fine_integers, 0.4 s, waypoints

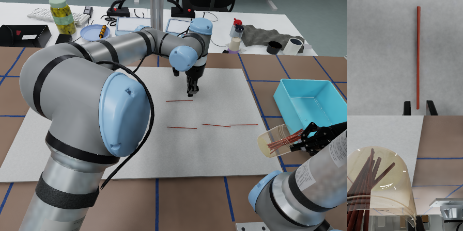R 299 -431 169, -1 86 -51, -100 0 1, 4. L 635 -148 64, 0 0 -100, 100 6 0, 18. Camera 4 2 711, 61 -9 -79, -5 -100 7
29914,-43130,16861,-15929,15930,9170,408,63491,-14840,6432,-21528,-22873,-69,1786

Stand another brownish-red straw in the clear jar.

29127,-45117,16899,-15906,15822,9197,0,63491,-14840,6432,-21524,-22885,-75,1817
